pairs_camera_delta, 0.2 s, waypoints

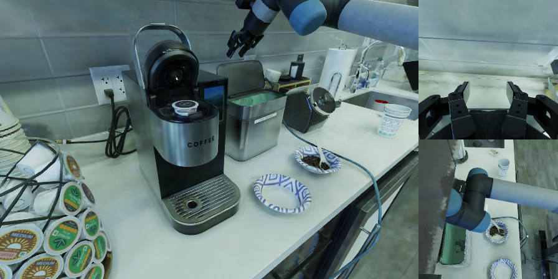R 100 -319 747, -40 42 82, 79 -29 53, 53. Camera 435, 1 -87 -49

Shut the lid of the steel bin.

position x=+1 y=+14 z=+7 rotation rx=+0.1 ry=+0.0 rz=+0.0 grip=+1
